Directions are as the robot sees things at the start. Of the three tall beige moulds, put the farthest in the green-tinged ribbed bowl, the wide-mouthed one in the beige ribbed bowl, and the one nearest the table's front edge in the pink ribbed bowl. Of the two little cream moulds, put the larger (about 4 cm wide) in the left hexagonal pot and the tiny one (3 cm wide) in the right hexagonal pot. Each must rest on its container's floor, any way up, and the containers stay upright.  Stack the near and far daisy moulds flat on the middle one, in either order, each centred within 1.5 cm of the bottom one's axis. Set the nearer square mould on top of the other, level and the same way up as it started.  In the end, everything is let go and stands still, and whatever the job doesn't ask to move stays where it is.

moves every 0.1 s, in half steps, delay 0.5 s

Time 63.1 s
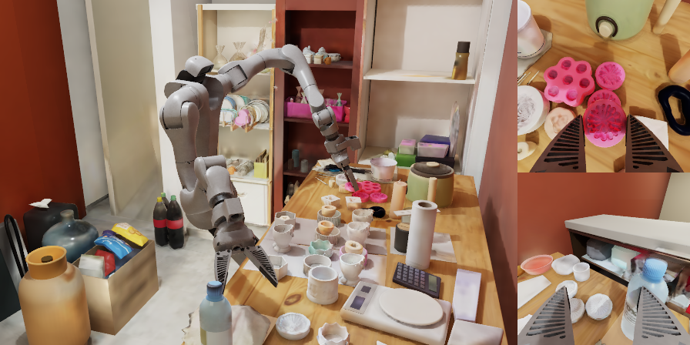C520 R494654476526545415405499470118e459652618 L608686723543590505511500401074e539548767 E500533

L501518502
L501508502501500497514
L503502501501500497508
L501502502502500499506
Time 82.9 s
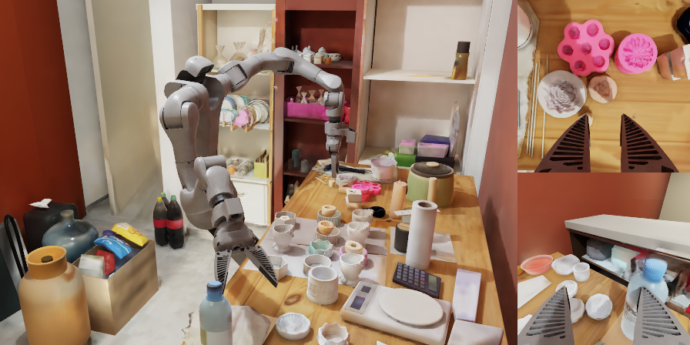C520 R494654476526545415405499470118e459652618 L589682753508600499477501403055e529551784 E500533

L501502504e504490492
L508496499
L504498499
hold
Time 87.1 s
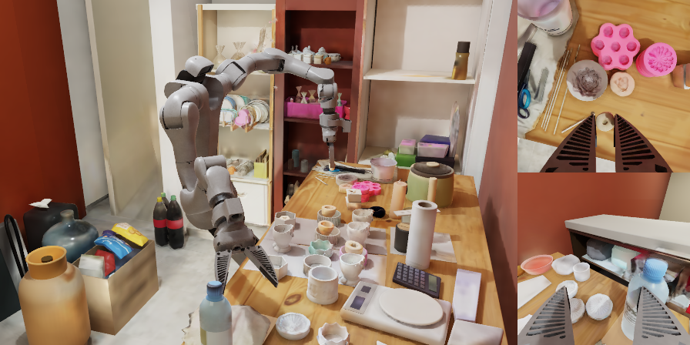C520 R494654476526545415405499470118e459652618 L586670756512599499487501401031e520548793 E500533

L445500377497524492490
L442504380498526494490e528458444
L438508382498526494490e531454433
L440504383497528492490
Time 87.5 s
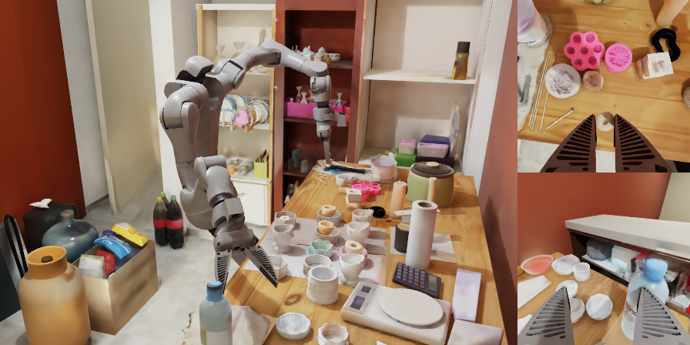C520 R494654476526545415405499470118e459652618 L578662736516599496474500403031e518541790 E500533

L436506382496528495490
L437510384496528495490
L437510386496528495490e530472406
L435510387496528495490e526476401
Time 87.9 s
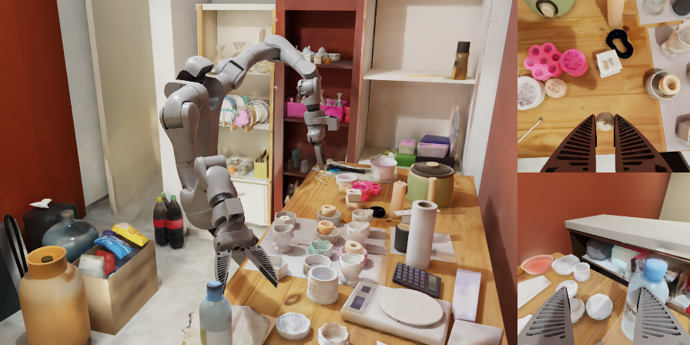C520 R494654476526545415405499470118e459652618 L568662711522597490458500409031e522534781 E500533

L438508383496528495490
L437510384496528495490
L437510386496528495490
L439510385494528496490
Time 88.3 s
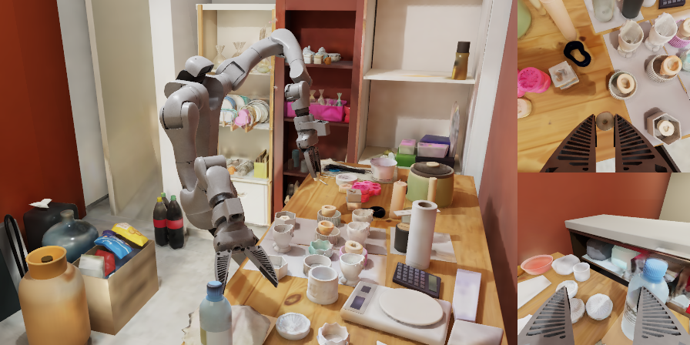C520 R494654476526545415405499470118e459652618 L557661686524595482441500419031e528528766 E500533

L443510384494528496490
L444508382494528496490
L444506382494526496490
L444506382494526496490e503530415
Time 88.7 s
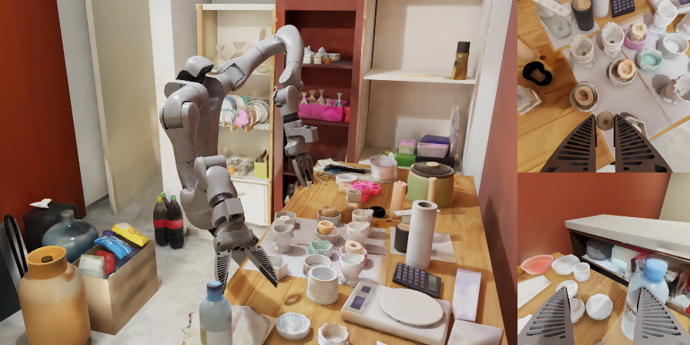C520 R494654476526545415405499470118e459652618 L544661658525593472424500435031e532526744 E500533

L443508380494524496490e502536415
L443516386495522497490
L443526386495522497490
L443534384495522497490
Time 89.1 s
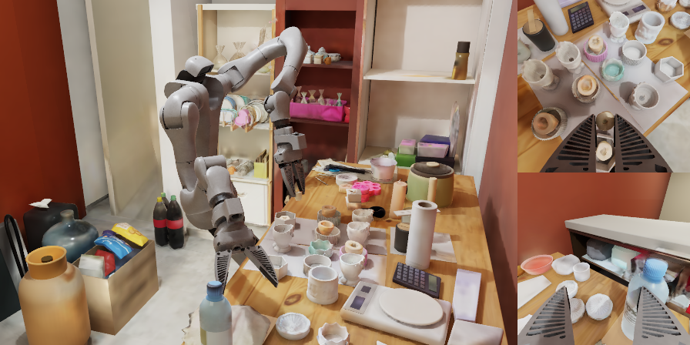C520 R494654476526545415405499470118e459652618 L535662637522591464414500448031e533528728 E500533

L445548390496520499490
L447558397496518499490e486578420
L456560418497514499490e492580437
L461560439498510501490
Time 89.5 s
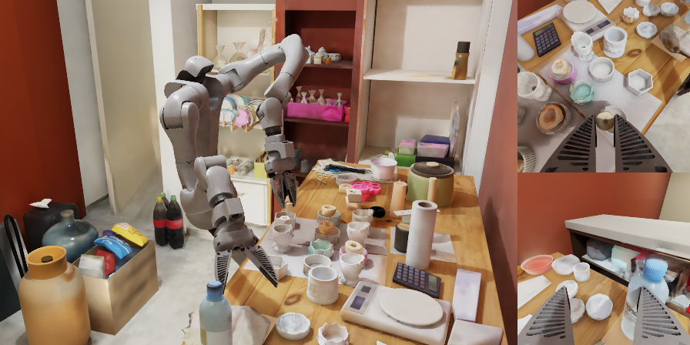C520 R494654476526545415405499470118e459652618 L525663612518588456407501463031e531535711 E500533

L472542461498506501490
L481530475
L493514485e504526492
L499506496e509518501
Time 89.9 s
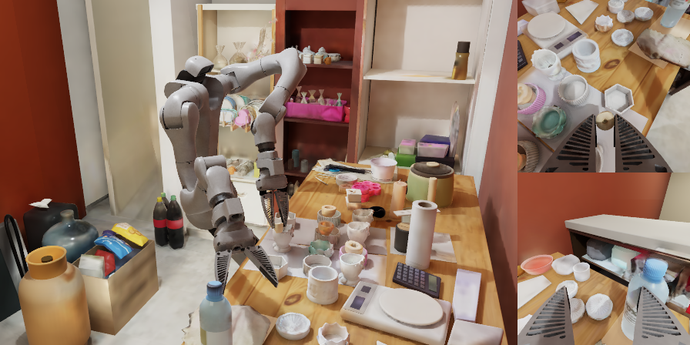C520 R494654476526545415405499470118e459652618 L516673591514586451403501474031e528546696 E500533

L501504502
hold
hold
hold
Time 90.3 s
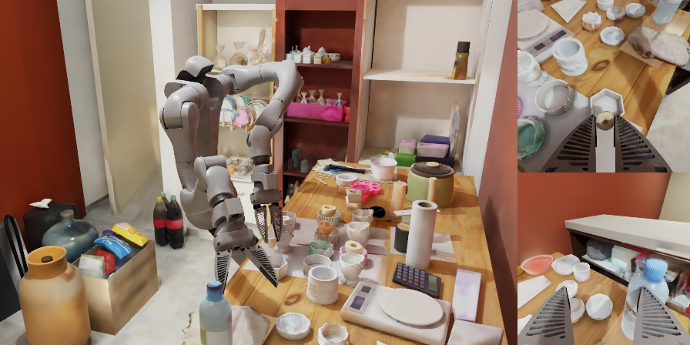C520 R494654476526545415405499470118e459652618 L512679585513586450403501477031e526553690 E500533

L505504484
L508508466
L504532461
L503558465500502500490e492568475
L496556480e504570488
L489550497
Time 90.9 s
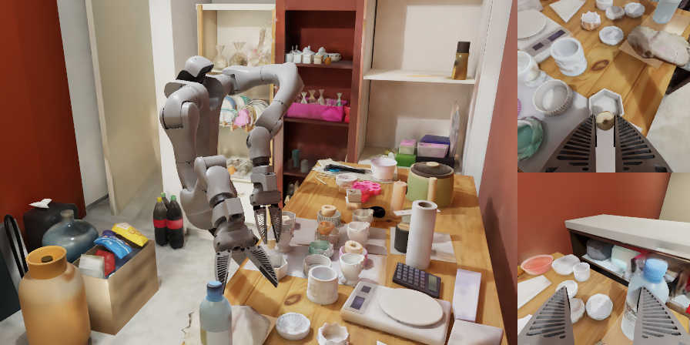C520 R494654476526545415405499470118e459652618 L512679584513586450403501476031e526557689 E500533

L492532501
L497520499
L499508498500500500514e508522506
L499504498500500500508e510520505
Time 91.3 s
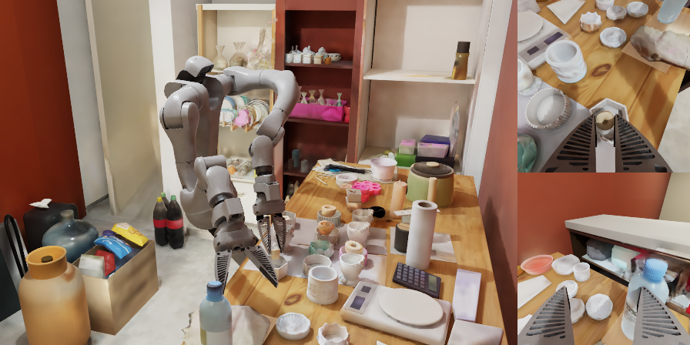C520 R494654476526545415405499470118e459652618 L514687577513585450403501477031e524564685 E500533

L497506503501500502506
hold
hold
hold
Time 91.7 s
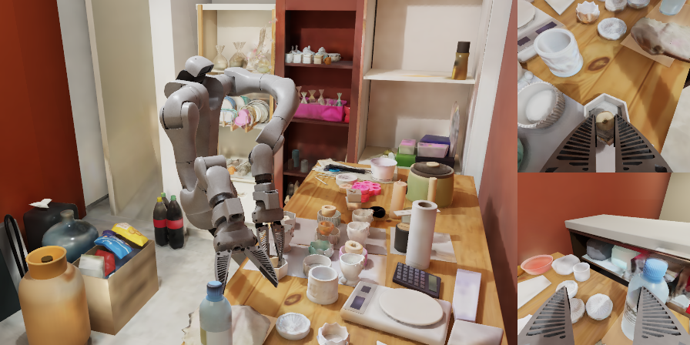C520 R494654476526545415405499470118e459652618 L513691577513586450403501478032e524569685 E500533

hold
hold
hold
hold
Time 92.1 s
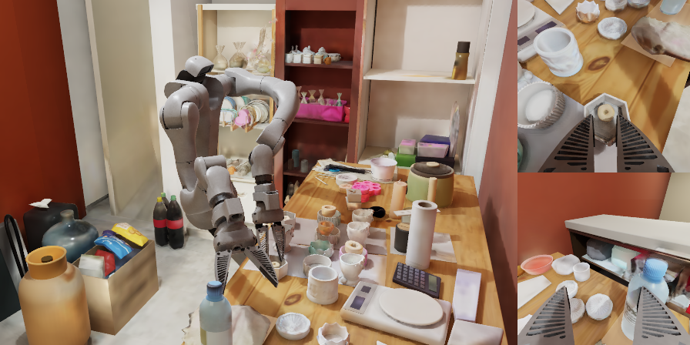C520 R494654476526545415405499470118e459652618 L513692577512586450403501478038e526570685 E500533

hold
L500482500
L500466500
L503430503
L504404505e521462527
L506400513500500500520e525464532
L503418528503498501520
L501444529502498499516
L501470527501500497507
L501488516
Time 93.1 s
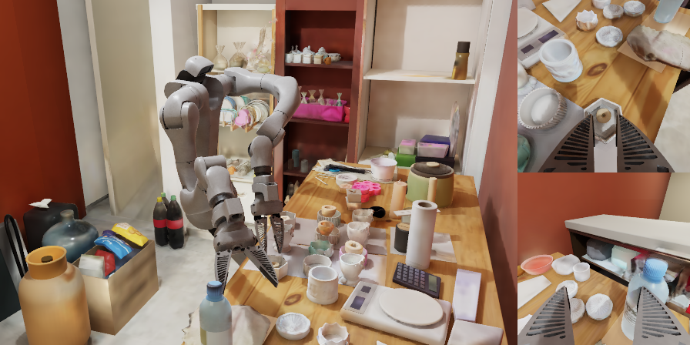C520 R494654476526545415405499470118e459652618 L512678577512585449402500478038e527565688 E500533

L501494504
hold
hold
hold
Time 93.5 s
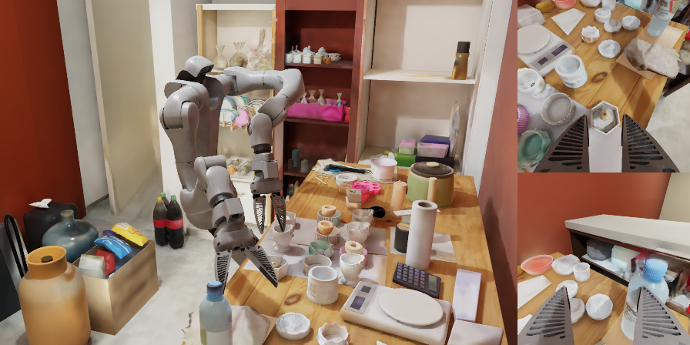C520 R494654476526545415405499470118e459652618 L512666582512586450402501478061e531559693 E500533

hold
hold
hold
hold
hold
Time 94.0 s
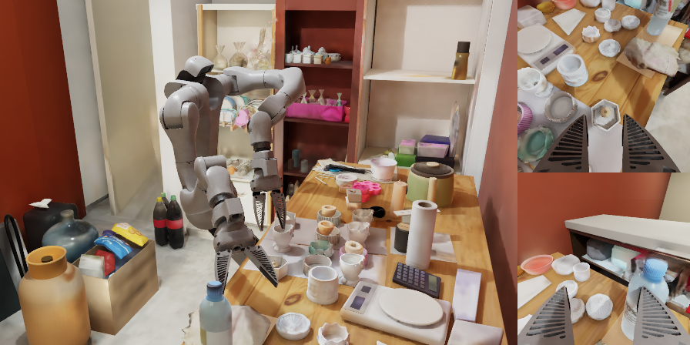C520 R494654476526545415405499470118e459652618 L512666583512586450402501478061e532558694 E500533

hold
hold
hold
hold
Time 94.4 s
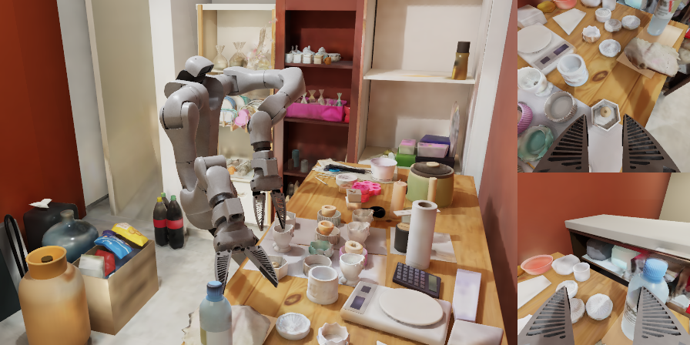C520 R494654476526545415405499470118e459652618 L512666583512586451403501478061e532558694 E500533

hold
hold
hold
hold
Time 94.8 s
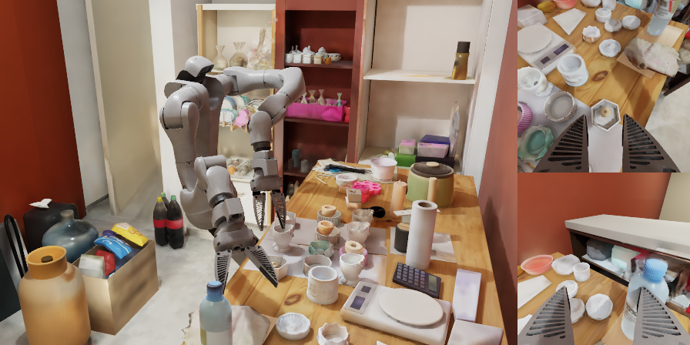C520 R494654476526545415405499470118e459652618 L512666583512586451403501478061e532558694 E500533

done
